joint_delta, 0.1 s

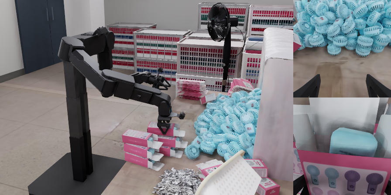R joints -69 28 91 -57 -97 -17 66, 560 -202 132, -2 18 -98, 15 -97 -18, 78. L joints -1 -6 2 114 5 0 -44, 446 234 221, 94 1 -35, 0 -100 -2, 63. Camera 978 -1671 866, -32 88 -34, 94 34 0

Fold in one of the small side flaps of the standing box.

R476535483415503473466498 L500500500500500500500458
